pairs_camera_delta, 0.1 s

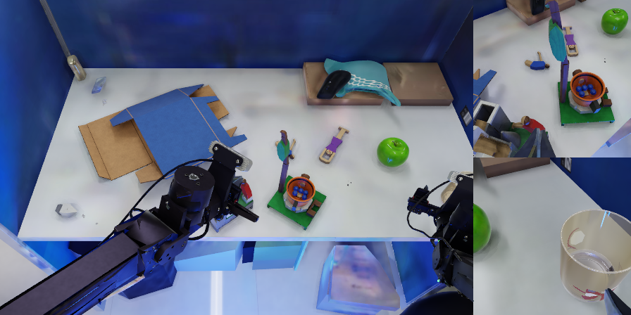R 480 88 854, 37 -45 81, 92 32 -23, 87. L 4 46 736, 53 -32 79, 81 48 -34, 0. Camera 854, 0 -57 -82

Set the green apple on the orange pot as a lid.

R: position x=-25 y=-17 z=+17 rotation rx=-3.6 ry=-3.4 rz=-0.8 grip=+1 | L: position x=+0 y=+0 z=+0 rotation rx=+0.0 ry=+0.1 rz=+0.0
